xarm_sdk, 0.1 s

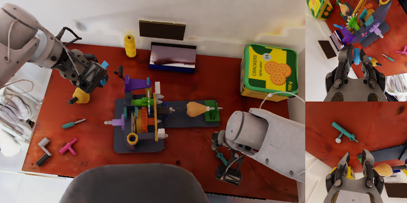R 316 -258 80, 5 -1 -100, 31 95 1, 37. L 464 121 264, -4 -60 -80, -71 58 -40, 16. Camera 167 -24 852, 37 0 -93, 0 -100 0
right.set_servo_cartesian([316.0, -258.4, 80.3, 179.5, 3.0, 162.2])
right.set_gripper_position(261)
left.set_servo_cartesian([464.1, 121.3, 264.5, -153.6, -26.6, -141.9])
left.set_gripper_position(116)

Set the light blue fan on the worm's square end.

right.set_servo_cartesian([304.1, -263.5, 75.5, 179.8, 3.1, 168.5])
right.set_gripper_position(251)
left.set_servo_cartesian([462.3, 99.2, 288.3, -151.8, -30.4, -138.2])
left.set_gripper_position(0)
